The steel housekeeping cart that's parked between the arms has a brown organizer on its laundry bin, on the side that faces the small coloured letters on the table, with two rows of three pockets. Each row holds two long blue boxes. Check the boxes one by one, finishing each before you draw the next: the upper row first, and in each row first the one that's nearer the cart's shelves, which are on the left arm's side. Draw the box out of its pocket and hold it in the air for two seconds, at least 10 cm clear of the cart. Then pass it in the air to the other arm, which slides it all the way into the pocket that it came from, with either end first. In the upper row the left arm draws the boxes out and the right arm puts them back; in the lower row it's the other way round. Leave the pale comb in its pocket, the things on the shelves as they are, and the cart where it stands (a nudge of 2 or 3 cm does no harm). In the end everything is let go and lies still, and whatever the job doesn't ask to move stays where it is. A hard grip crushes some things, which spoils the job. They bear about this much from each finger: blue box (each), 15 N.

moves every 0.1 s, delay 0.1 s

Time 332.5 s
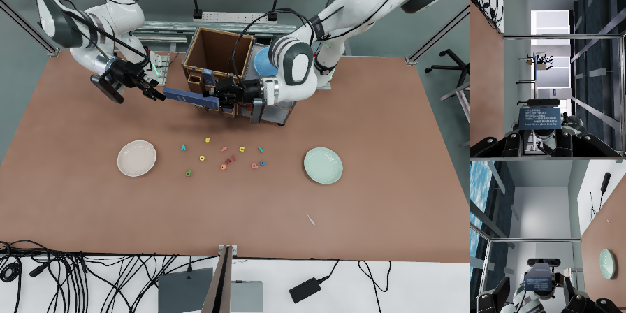C570 R443625351587498450503600501068e358566482 L477624346401500484500400500033e626575417

R521501494499501500500
R518500492
R517500492
R516500493
R514499494
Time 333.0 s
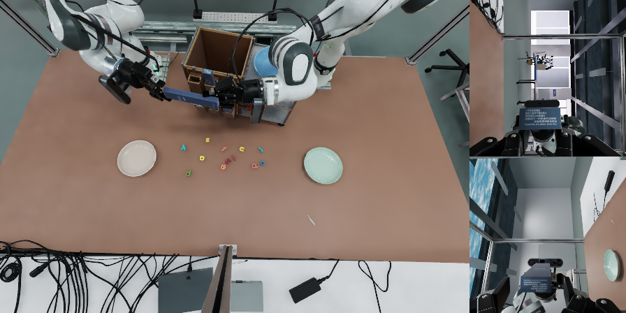C570 R449625351586496449504600500068e360565480 L477624346401500485500400500033e626575417

R514499494
R513499494
R511500494500500501480
R509501495500500502480
R507501495500501502480
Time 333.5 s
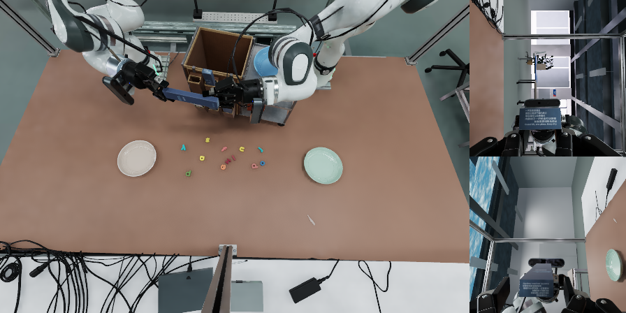C570 R451625350586496450505600500060e361564478 L477624346401500485500400500033e626575417

R506500496500501502495
R506500497
R505500497
R505500497
R503500497
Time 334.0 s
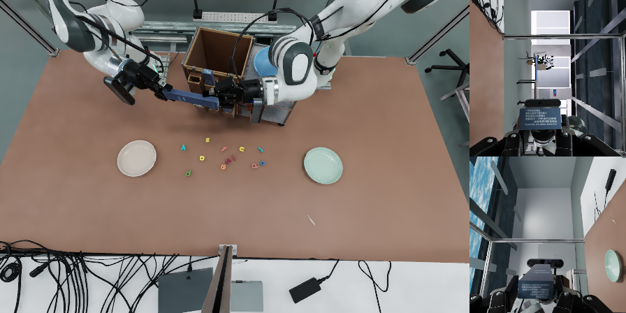C570 R453625349586497449504600500048e361564477 L477624346401500484500400500033e626575417

R500501497
R498501498
R498501499
hold
hold
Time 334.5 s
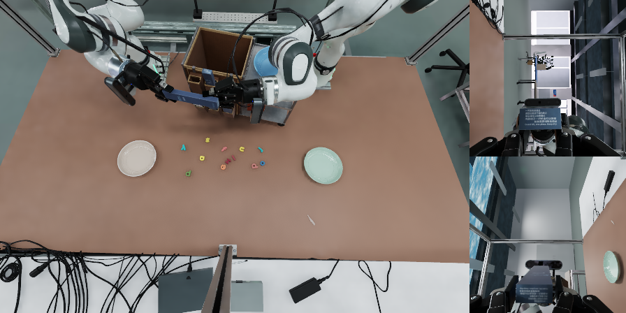C570 R453625348586498449503600500048e361564476 L477624346401500484500400500033e626575417

R500499501
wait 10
R500499501500499499485
R500499501500499499485
R500499501500500499485
hold
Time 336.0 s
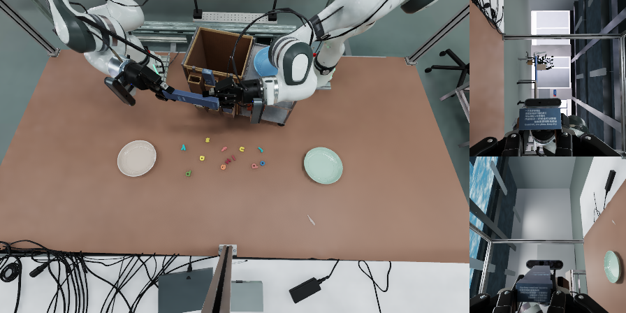C570 R453625348586497449503600500034e361564476 L477624346401500484500400500033e626575417

hold
hold
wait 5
L500500501500500500523
L500500501500500500523
L500500501500500500522
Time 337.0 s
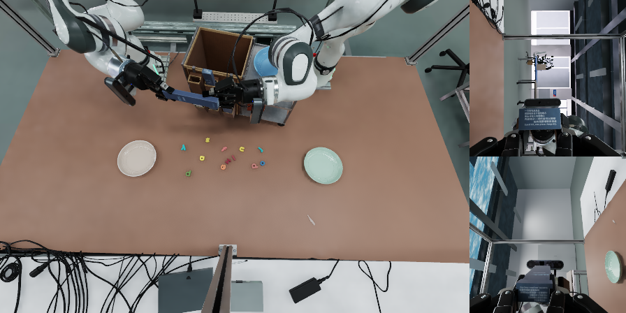C570 R453625348586497449504600500033e361564476 L477624346401500484500400500040e626575417

L501500500500500500510
L501500500
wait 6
L507500500
L513500500
L528500499
L540500500
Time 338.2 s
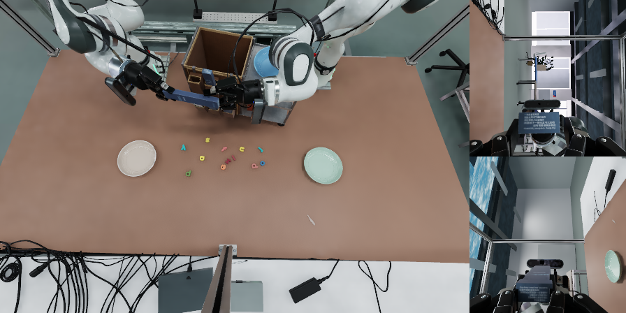C570 R453625349586497449504600500033e361564476 L478624345401500484500400499056e627575417

L542501503
R499499500500500502500 L546504504
R499498501500500503500 L546506505499501497500
R499498501500500505500 L548507505499501497500
R499497501500500504500 L536509506499501496500
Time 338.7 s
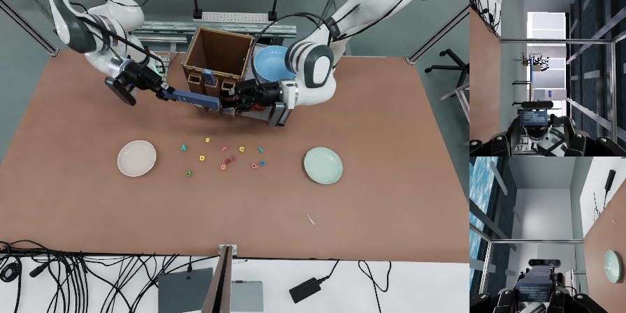C570 R453625349586497449503600500033e361564476 L494622342401497484504400499056e633571424

R499494501501500508500 L537512504499501496500
R499491501501500511500 L537512502499501496500
R499489501502500514500 L543509499499501497500
R500488501502500510500 L534507498
R499486502503500512500 L535505497
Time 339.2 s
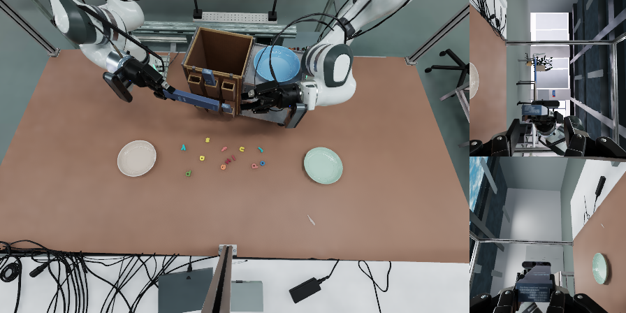C570 R453625349585506448493600500033e361565479 L508623340401500484500400500056e637568432

R498487503504500516500 L536502498
R498488502505501516500 L533500499
R499483503504502518500 L530496500500502503500
R499481505504502521500 L525495501500502504500
R498481506504502524500 L516495504500502504500
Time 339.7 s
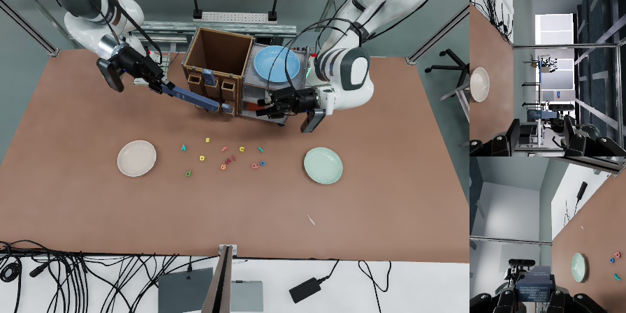C570 R453622351582525448472596503033e360566485 L521625336401503483497400500056e643568434

R497478506504503524500 L508496507500502503500
R497478507503504524500 L503496508500502503500
R495480508503505524500 L500497508
R491482508503505525500 L500497507
R489484509504505525500 L501497507
